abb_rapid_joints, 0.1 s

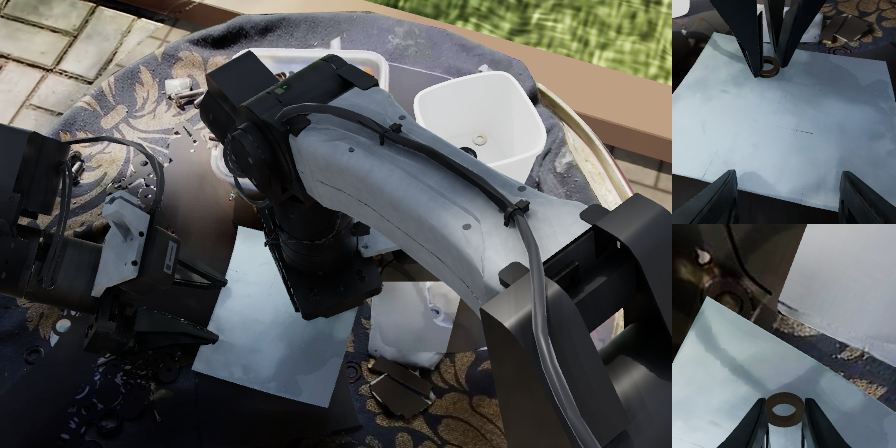R joints 41 136 114 -69 1 105, 346 -9 20, 1 -2 -100, -90 -44 0, 19. L joints -12 118 54 -2 62 64, 330 90 15, 1 -90 -43, -100 -1 -1, 49. Camera 14 -54 699, 51 5 -86, 8 -100 -1
T_ROB_R: MoveAbsJ [41.2,136.0,114.2,-68.5,1.1,105.2], vmax, fine, tool0;
T_ROB_R: g_MoveTo 18.6;
T_ROB_L: MoveAbsJ [-11.8,117.7,54.0,-2.2,61.9,63.7], vmax, fine, tool0;
T_ROB_L: g_MoveTo 49.2;

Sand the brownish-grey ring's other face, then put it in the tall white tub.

T_ROB_R: MoveAbsJ [39.4,136.8,113.5,-68.1,-2.6,105.0], vmax, fine, tool0;
T_ROB_R: g_MoveTo 12.9;
T_ROB_L: MoveAbsJ [-12.8,120.1,53.5,-3.0,56.9,65.6], vmax, fine, tool0;
T_ROB_L: g_MoveTo 49.7;
